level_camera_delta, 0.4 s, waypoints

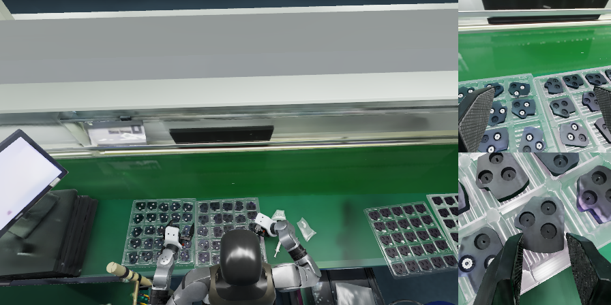R 120 1164 375, -59 76 27, 43 1 90, 33. L -192 1030 356, 21 27 94, 98 -5 -20, 82. Camera 1177, 0 83 56, 100 1 0

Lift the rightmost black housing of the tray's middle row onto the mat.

R501490500499500499492
